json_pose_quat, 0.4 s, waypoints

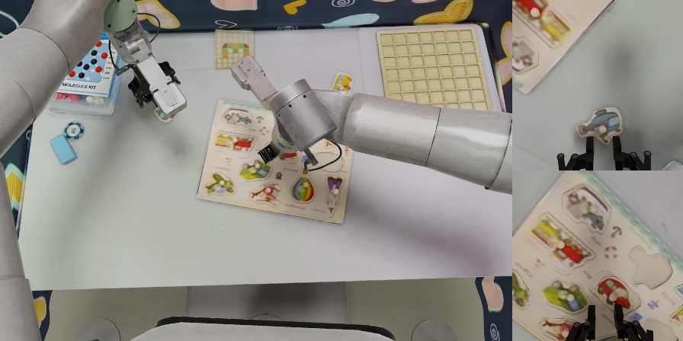R 400 -18 57, 15 9 -98, 56 -83 0, 21. L 516 217 52, -14 -10 -98, -59 81 0, 22. Camera 135 13 839, 28 1 -96, 1 -100 -1
{"right": {"position": [0.400, -0.018, 0.057], "rotation": [0.024, -0.953, -0.289, -0.084], "gripper": 0.021}, "left": {"position": [0.516, 0.217, 0.052], "rotation": [0.083, 0.308, -0.947, 0.027], "gripper": 0.022}}

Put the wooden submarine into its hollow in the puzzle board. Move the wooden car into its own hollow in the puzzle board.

{"right": {"position": [0.408, -0.027, 0.033], "gripper": 0.022}, "left": {"position": [0.512, 0.215, 0.030], "rotation": [0.084, 0.309, -0.947, 0.027]}}
